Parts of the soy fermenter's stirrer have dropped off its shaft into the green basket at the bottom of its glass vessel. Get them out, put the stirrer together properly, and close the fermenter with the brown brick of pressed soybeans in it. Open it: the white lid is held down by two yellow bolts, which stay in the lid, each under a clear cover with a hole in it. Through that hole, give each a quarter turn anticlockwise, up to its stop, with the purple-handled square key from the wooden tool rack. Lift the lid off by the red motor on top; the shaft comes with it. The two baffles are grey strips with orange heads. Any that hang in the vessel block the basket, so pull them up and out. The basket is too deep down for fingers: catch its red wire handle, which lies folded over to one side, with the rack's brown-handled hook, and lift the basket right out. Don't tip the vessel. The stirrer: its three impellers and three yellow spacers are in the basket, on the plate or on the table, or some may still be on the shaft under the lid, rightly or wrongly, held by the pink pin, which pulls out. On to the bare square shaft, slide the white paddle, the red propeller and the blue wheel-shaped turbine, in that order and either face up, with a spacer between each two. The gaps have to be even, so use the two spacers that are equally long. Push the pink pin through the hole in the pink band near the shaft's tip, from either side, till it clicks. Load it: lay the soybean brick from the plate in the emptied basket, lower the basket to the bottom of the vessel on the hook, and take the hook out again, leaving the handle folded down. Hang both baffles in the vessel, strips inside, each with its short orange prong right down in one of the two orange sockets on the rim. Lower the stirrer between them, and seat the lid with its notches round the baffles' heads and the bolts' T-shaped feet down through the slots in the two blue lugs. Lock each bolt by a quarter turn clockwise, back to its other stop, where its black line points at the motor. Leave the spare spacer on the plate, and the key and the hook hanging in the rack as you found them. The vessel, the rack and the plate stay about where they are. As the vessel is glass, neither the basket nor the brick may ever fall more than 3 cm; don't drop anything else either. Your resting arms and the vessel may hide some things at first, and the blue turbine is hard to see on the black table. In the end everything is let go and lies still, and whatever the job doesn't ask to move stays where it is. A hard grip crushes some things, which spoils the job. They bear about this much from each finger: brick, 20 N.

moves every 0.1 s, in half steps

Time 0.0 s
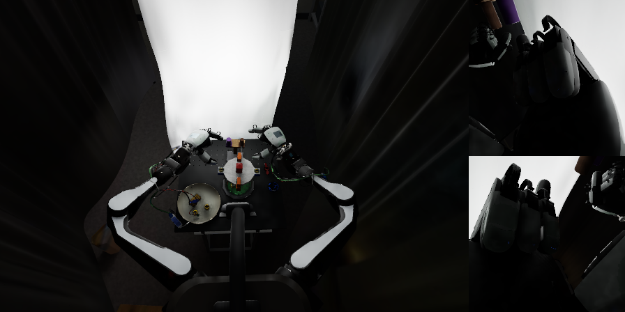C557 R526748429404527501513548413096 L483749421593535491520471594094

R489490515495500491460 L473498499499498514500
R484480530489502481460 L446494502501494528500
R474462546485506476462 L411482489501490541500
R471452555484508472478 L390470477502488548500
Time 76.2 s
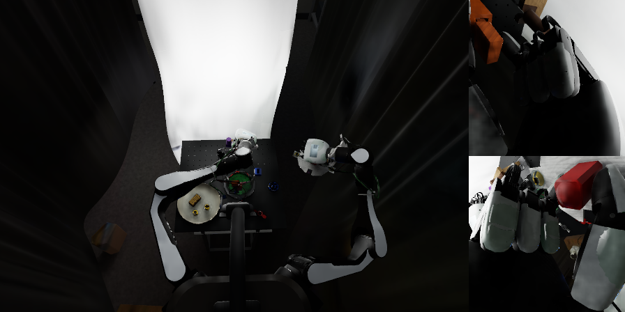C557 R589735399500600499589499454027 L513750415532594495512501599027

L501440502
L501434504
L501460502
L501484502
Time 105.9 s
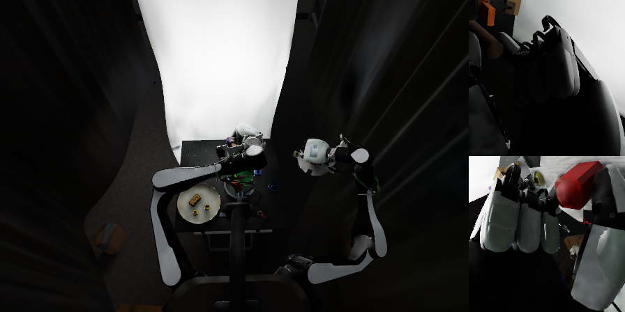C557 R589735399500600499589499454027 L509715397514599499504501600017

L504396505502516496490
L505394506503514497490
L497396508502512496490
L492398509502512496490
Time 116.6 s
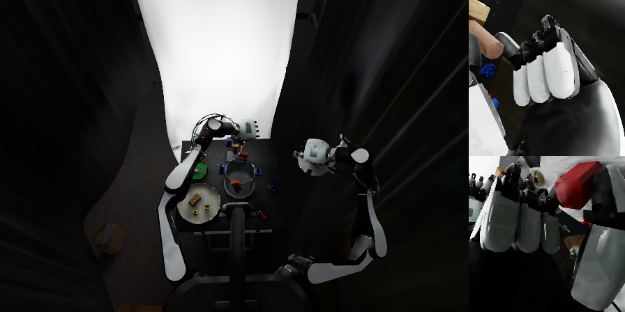C557 R589735399500600499589499454027 L512750436506599484596498526018

L500502500500500500529
L500502500500500500520
L500500500500500500513
L500500500500500500509
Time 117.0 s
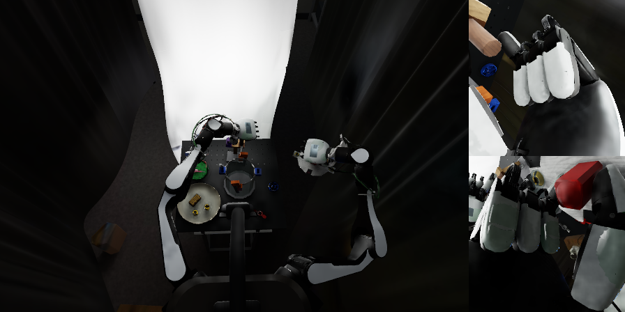C557 R589735399500600499589499454027 L512751436506599484596498526033

L500500500500500500507
L500500500500500500505
L500500500500500500505
hold
L500482500
L500464500
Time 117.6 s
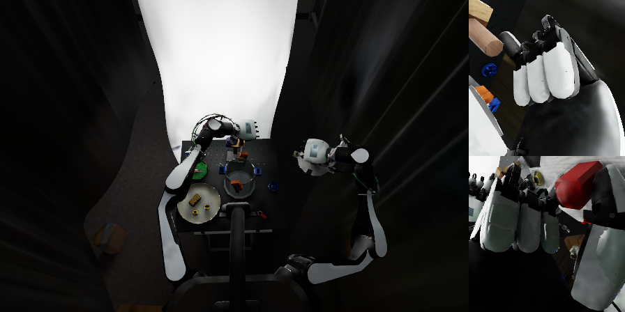C557 R589735399500600499589499454027 L511751436506598484596499527035

L500452500
L504444502
L501464502
L500486503
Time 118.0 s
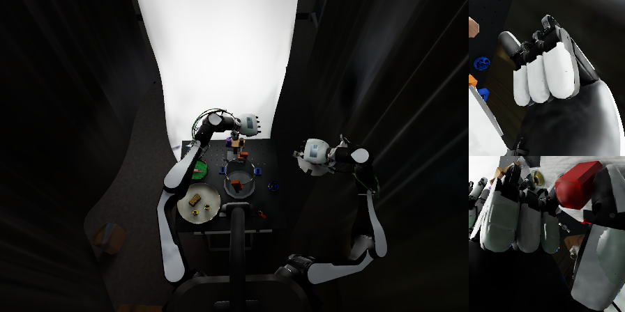C557 R589735399500600499589499454027 L513742436506599484597498526035

hold
hold
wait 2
R489498494493500517490 L480486504509502489500
R478496487488500532490 L459470511520506480500
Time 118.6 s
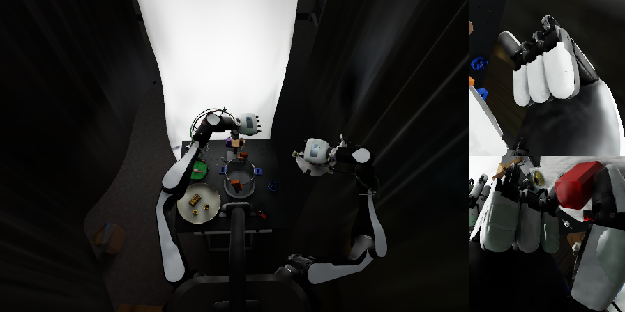C557 R587735399493600497589505455027 L513739436511599489597492522035

R465494480477498544490 L430462508524502476500
R459496474467496547490 L416462504526498475500
R458496476463496543490 L421480482521500479500
R458498476462496536490 L436498460514504483500
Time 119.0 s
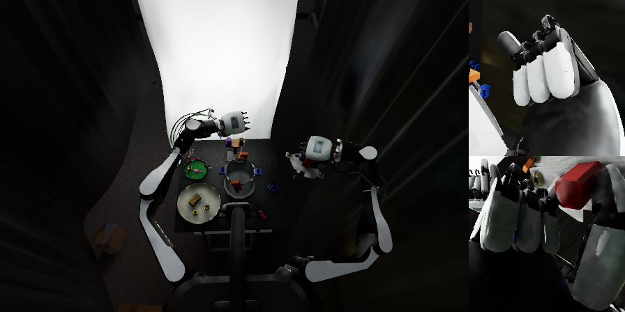C557 R578733394461589477585525453027 L503732436528596506594471516035

R456500477461494531490 L458512439511508485500
R455500476458494528490 L473516426511510485500
R458504476458496525490 L479520412511508485500
R456506477460496524490 L477522406510504484500
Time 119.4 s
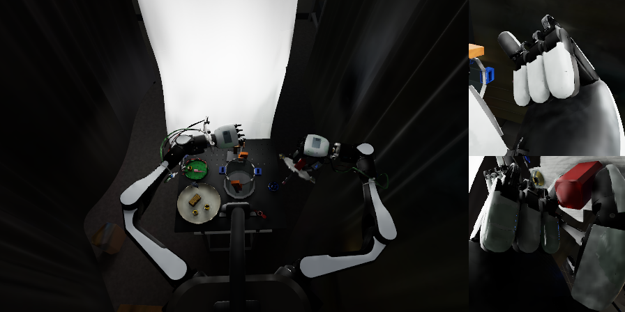C557 R569731389444570455580531448027 L502733422541590514591458505035

R456508474460498524490 L479526402504498486500
R456512474459498523490 L473526402501494489500
R457514471457500524490 L478524398499492490500
R459516472457500524490 L482524394496490493500
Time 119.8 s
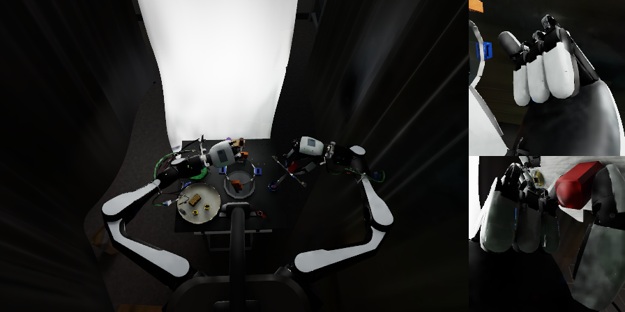C557 R561731386432544441573531439027 L500737404549585519585449508035

R460518469456502525490 L484524392493486495500
R457520469454502527490 L486522393490486498500
R457520469451504526490 L489522390489486502500
R456520467451506529490 L491518389488484505500
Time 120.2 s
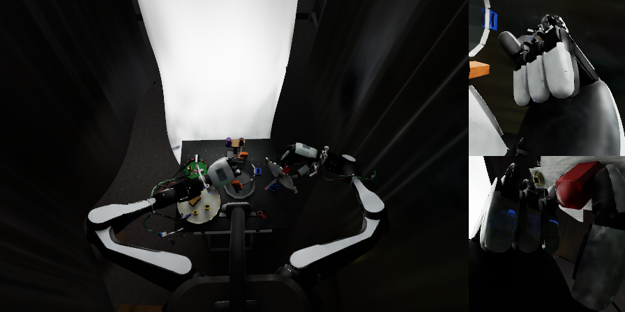C557 R554732382425516436566526430027 L498740388549584522583447518035

R456520467449508533490 L493518385485484507500
R456520464445510537490 L495516385484484509500
R456520464443512538490 L497520384482486516500
R454520463442514540490 L500524381479488518500
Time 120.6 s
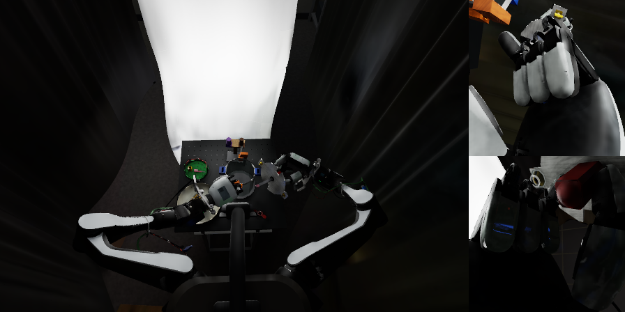C557 R546734378420475445553515417027 L497744369540589520583455534035

R463516466451512535490 L503542400477494520500
R469512471460510530490 L507558420479498521500
R484504482478506517490 L510580460481500524500
R494500490491500508490 L520594483480502523500
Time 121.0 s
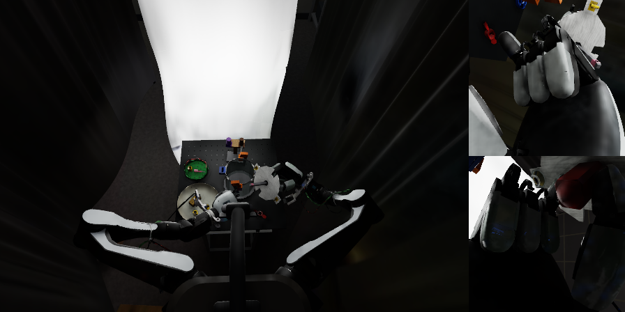C557 R539737373424447462545500411027 L495756356520597510587477545035

R500496497 L528598505483504523500
R502494499 L532598515487506525500
R502494499 L534582515489508520500
R503492500 L535570512490508516500
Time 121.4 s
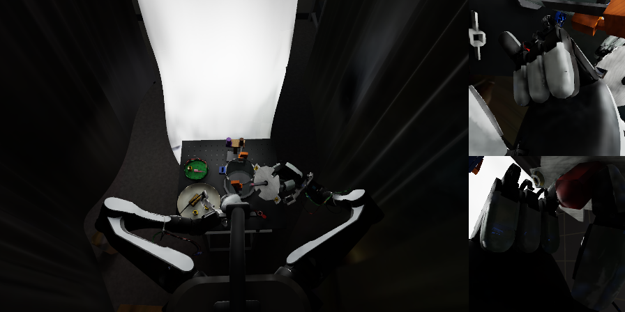C557 R539737373424447462545500411027 L495774360501600502589498545035

R502494499 L528538505495506507500
L521514497
L513502497
L506500498
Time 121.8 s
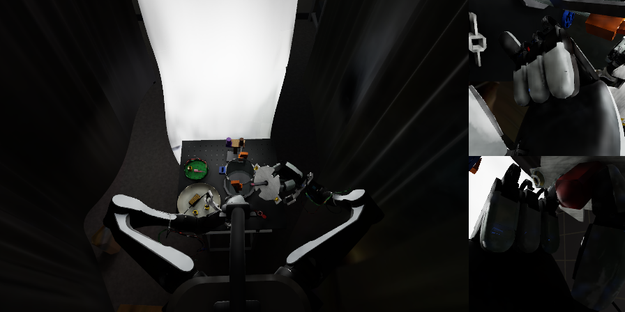C557 R539737373425446462545501411027 L498778360499600501590500544035

hold
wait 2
L510512494500502500487
L522528486499502498487
L525538483499502498493
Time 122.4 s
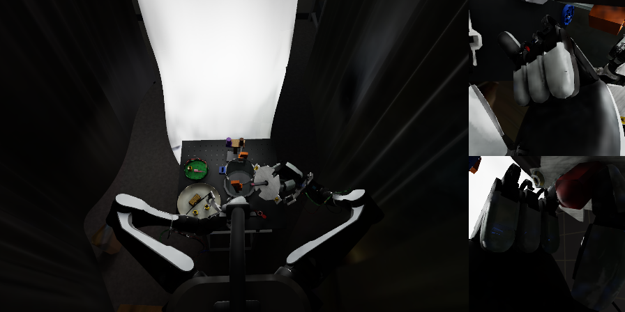C557 R539736373425446462545501411027 L501780359500600502590499543030

L518546484
L512542490
L506538492
L503522495
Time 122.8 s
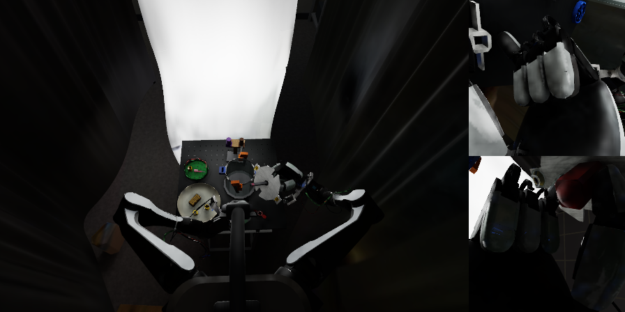C557 R539736373425446462545501411027 L502786358501600501590499543028

L500510497
L502504499
L502504499
L500504500
L500504497
L499504498
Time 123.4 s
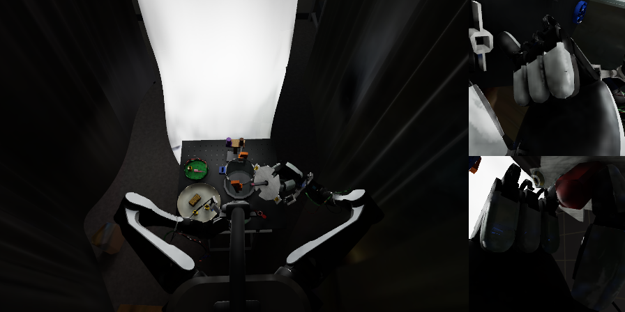C557 R539736373425446462545501411027 L502787358501600501590499543028

hold
hold
hold
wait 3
L500504500497502500474
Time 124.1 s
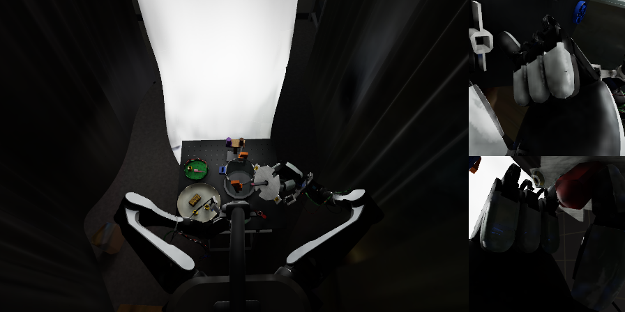C557 R539736373425446462545501411027 L502787358501600501590499543028

L500504500497502500474
L500502500500500500485
L499500498500500500485
L499500498500500500485
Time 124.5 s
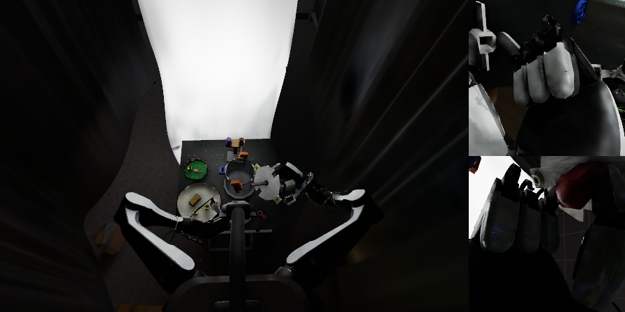C557 R539736373425446462545501411027 L503787358501600501591498542020

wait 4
L502474499
L504446499
L506408495506500489490
L510382494514500477490
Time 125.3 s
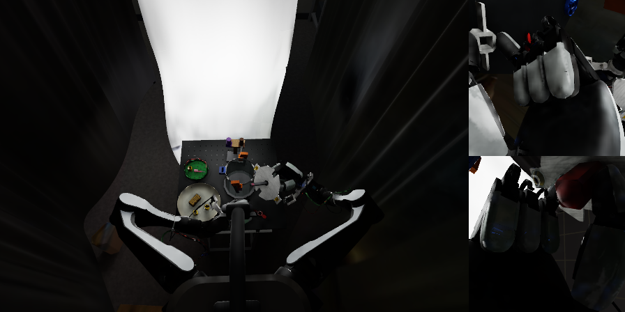C557 R539736373425446462545501411027 L504777355505600500591495541020

L500370482521498466490
L493362474526494456490
L485360473529492454490
L481366475526492454490
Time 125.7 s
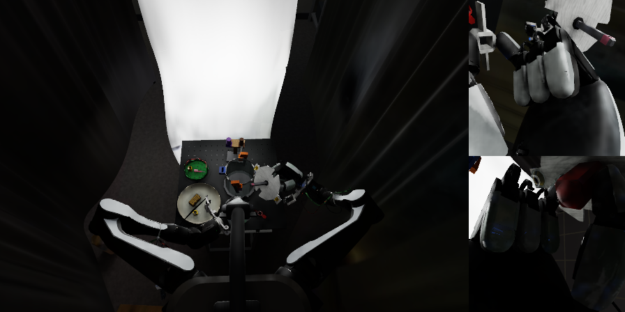C557 R539736373425446462545501411027 L507750349538591515583459538020

L486366499528490452490
L491366523529490448490
L498376544528492450490
L500390555526492454490
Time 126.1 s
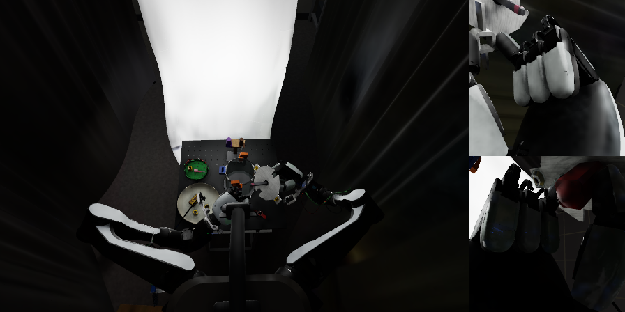C557 R539736373425446462545501411027 L508729350564572527564431533020

L509418553524494463490
L517440541519496473490
L535482528510500484490
L547508523505502490490
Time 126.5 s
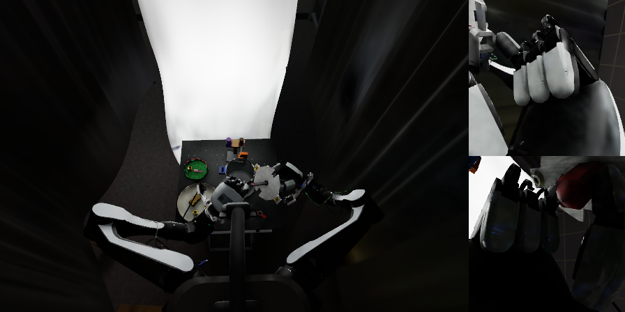C557 R539736373425446462545501411027 L510718360573556539549417526020

L538512510500504494490
L523502499499504496490
L509496498
L504492499
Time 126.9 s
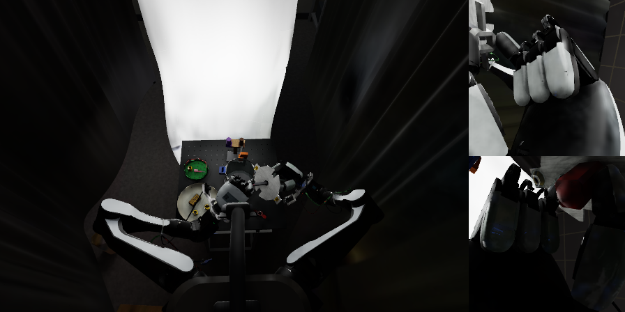C557 R539736373425446462545501411027 L513720362574555537549417526020

L501492502
L501494502
L500496500
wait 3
L507500502503498497490
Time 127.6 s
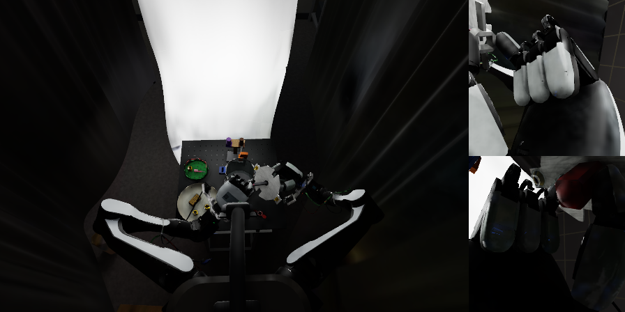C557 R539736373425446462545501411027 L513719362574554539548416525020

L514502504506498495490
L521510503
L522516504
L529520509
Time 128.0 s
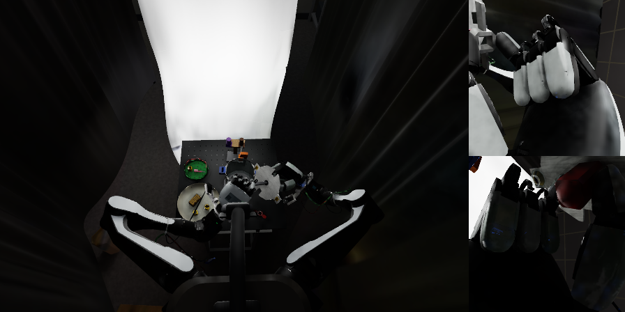C557 R540736373424446463544500410027 L516719363575550542545414523020

L537526513
R499500496 L546536510494504500490
R495500488 L552540505493508501490
R490498482503494503490 L546540495490510504490
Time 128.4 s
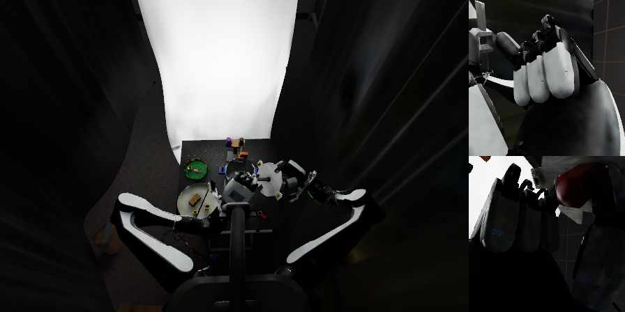C557 R542738377420450467540498408027 L518719368575545548540411520020

R488494476502492506490 L539538487488512508490
R488488476502490509490 L532538482487512509490
R486486478501490510490 L530538482487512509490
R486484478501490510490 L528540484485512510490
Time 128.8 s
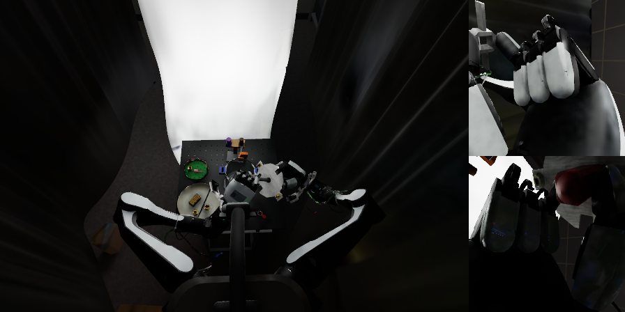C557 R542739376419452466540498408027 L520718368576544549539410520020

R487482479502492511490 L527540485485512510490
R489482481502492511490 L524542485485512510490
R489482481502492511490 L524544485485512510490
R487480482502492511490 L524544485485510510490
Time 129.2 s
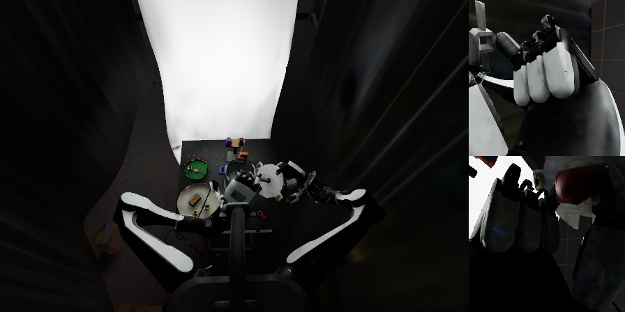C557 R542739376419452465541497409027 L520718368576543548539410519020

R488480484501494513490 L522544486486510512490
R488480484501494513490 L522544486486510512490
R488480484502494511490 L522544486485510510490
R490478485502494511490 L522544486485510510490
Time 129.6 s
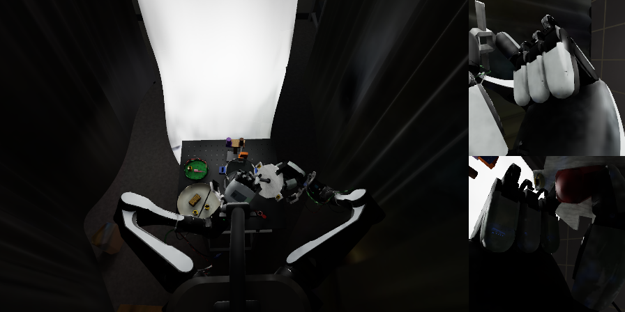C557 R542740376419452465541497409027 L520718368576543548539410519020

R490478485502492514490 L500500500500500500490
R491478484502492514490
R491480487502494511490 L504512499
R496492490 L504524505492500507490
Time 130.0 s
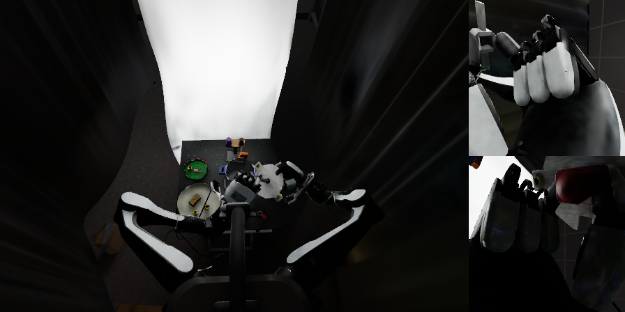C557 R540736374424447463544500410027 L521716366578541547538409517020

L500518506494498505490
L500518506495500504490
L500514503
L500512503
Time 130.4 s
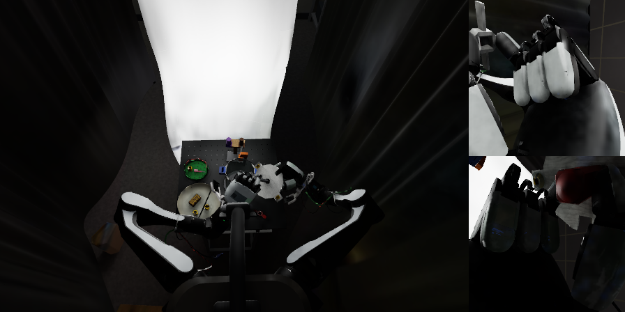C557 R540737374423448463543500410027 L521717367577542547538409518020

R500496497 L500510503
R500496497 L500508503
R500496497 L501506502
R500496497 L501506502
R500496497 L489492496
L477478491
L470468486
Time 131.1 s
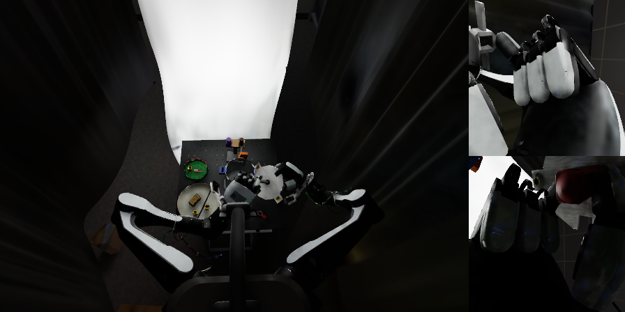C557 R540736373425447461545501411027 L520717365578545543540411520020

R500500506 L460458490
R501506510 L455448491506494498490
R502510511499504496490 L452438494509492495490
R504510510498504494490 L463446497510494494490
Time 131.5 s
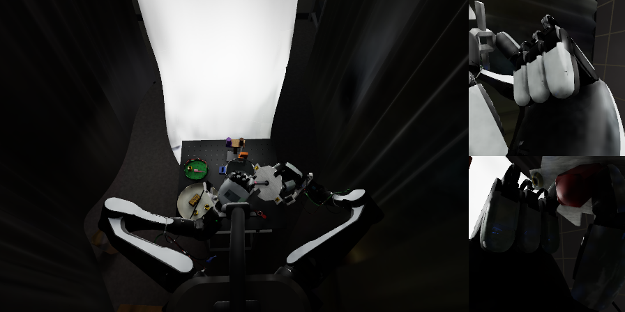C557 R539735371427445460547503412027 L514714365575549544543413524020

R502512511498504494490 L482458494512498495490
R504510510499504496490 L495468491510500494490
R502506506 L501470489509502492490
R500504503 L502470490509502492490
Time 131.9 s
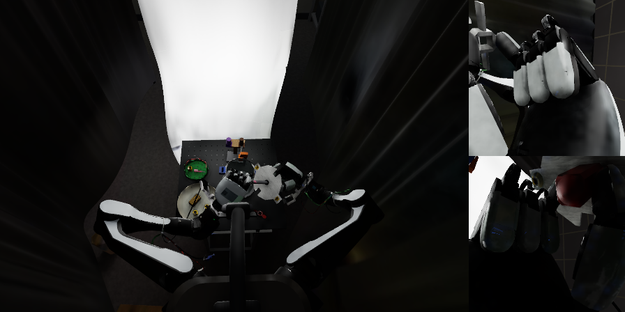C557 R539736373425446461545501411027 L512713365574549546543413524020

L502470490509502492490
L501478492506502495490
L500488494
L500494497
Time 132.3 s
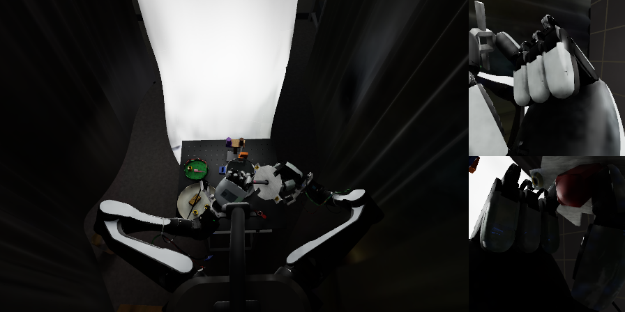C557 R539736373425446461545501411027 L512710364576546546541411521020

hold
hold
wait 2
L506506500497502505490
L513514499491504511490
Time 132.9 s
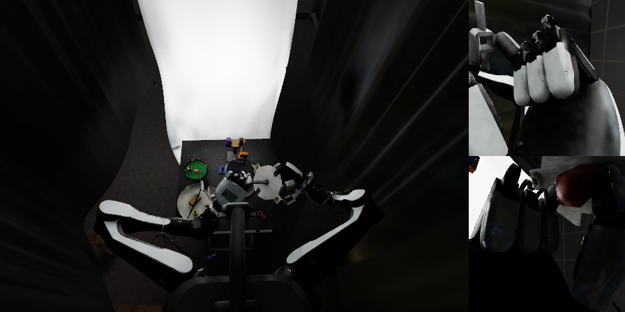C557 R539736373425446461545501411027 L513711364575548545543412522020

L514518498489506515490
L514516498491506514490
L513518499491506514490
L513518499491506514490
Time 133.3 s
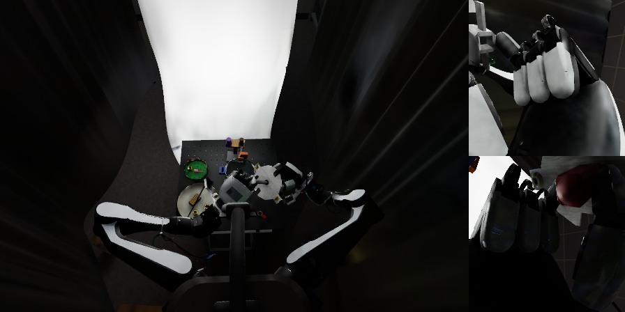C557 R539736373425446461545501411027 L516715364572558538552419527020

L514516501494504511490
L514512504497502505490
L522520507
L533528511
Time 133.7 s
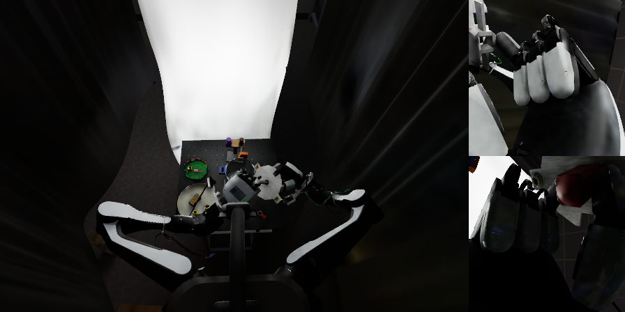C557 R539736373425446461545501411027 L518717364570561536555421527020

L540534513
L545538512
L532526507
L518512500
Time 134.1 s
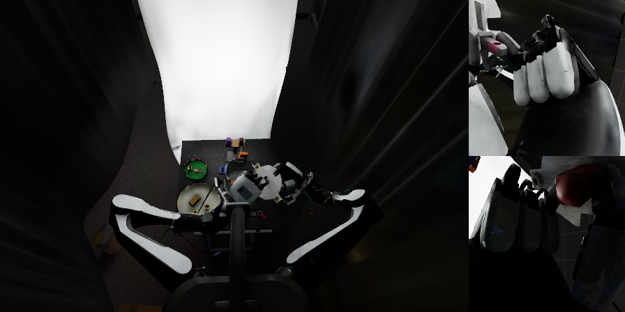C557 R539736373425446461545501411027 L524723367570562535555421528020

L509504498
hold
hold
L500500500500500500522
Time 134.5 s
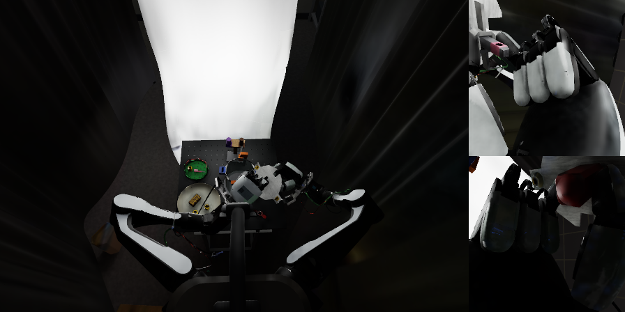C557 R539736373425446461545501411027 L524723367570562535555421528020

L500500500500500500522
L500500500500500500515
L500500500500500500509
L500500500500500500507
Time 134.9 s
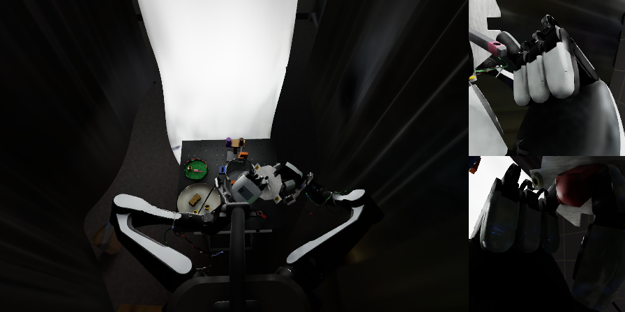C557 R539736373425446461545501411027 L525723367571562535555421528029

L500500500500500500505
L500500500500500500505
hold
L486488493
L473476487
L457462484
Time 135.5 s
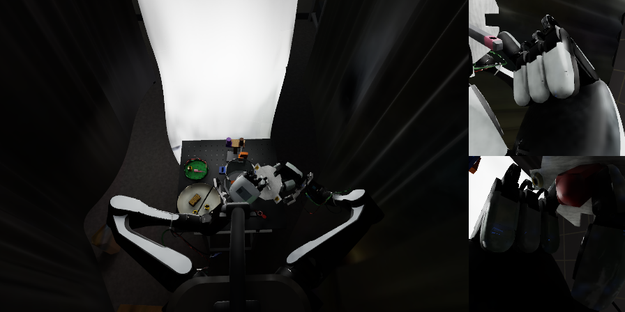C557 R539736373425446461545501411027 L523722366571562534555421528030

L446454483
L446456486
L447460491503494503500
L465476499503494503500
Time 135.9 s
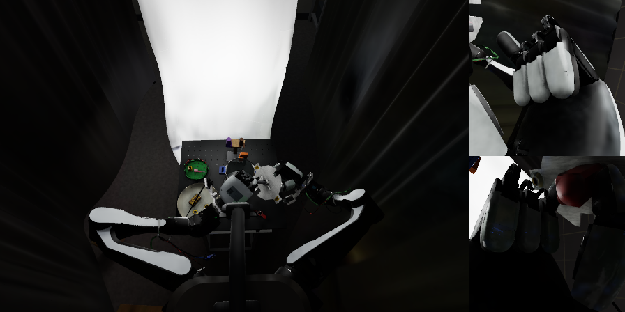C557 R539736373425446461545501411027 L516714362571562533555421528030

L480490504
L491498502
L497500500
hold
L479516516494492505500
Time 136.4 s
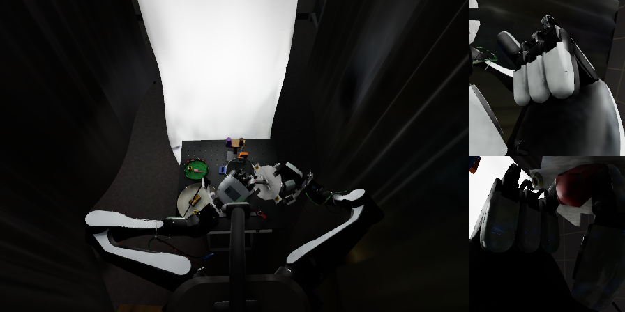C557 R539736373425446461545501411027 L513713362570562536555422529030

L458530528489484509500
L431548546485472516500
L412560558483466520500
L405570564480464520500
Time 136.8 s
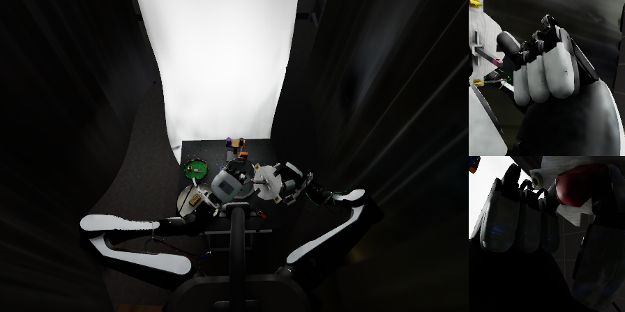C557 R539736373425446461545501411026 L501722370557573539556431547030

L400574571480462520500
L405578574479464518500
L411578574480468517500
L417580575480470517500
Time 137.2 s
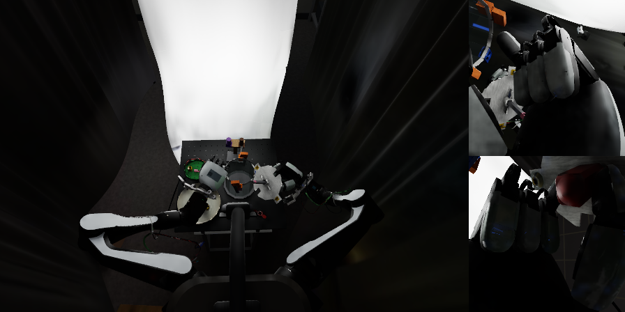C557 R539736373425446461545501411026 L481738385537584539548447569030

L418584574479470516500
L423584572481470514500
L424584574481470514500
L425586575481470511500
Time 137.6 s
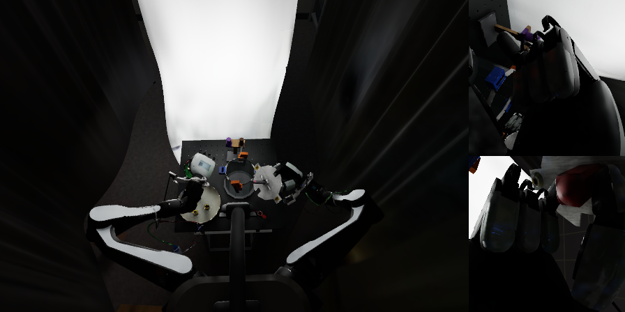C557 R539736373425446461545501411026 L464754399520592532535462586030

L426586577481468511500
L429584574482468513500
L435582572485470510500
L452568560488476508500
